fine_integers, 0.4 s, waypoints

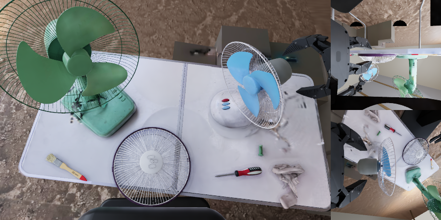R 480 -388 333, 30 35 -89, 79 43 44, 108. L 83 92 10, 92 -39 0, 0 0 100, 49. Camera 140 -13 864, 38 -3 -92, 0 -100 3
47965,-38815,33316,14702,25755,7089,10780,8271,9229,990,13676,9064,9074,4926

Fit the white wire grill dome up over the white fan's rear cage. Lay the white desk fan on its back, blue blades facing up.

48605,-37936,31894,14674,25766,7059,10780,9778,8480,785,13673,9072,9041,4302
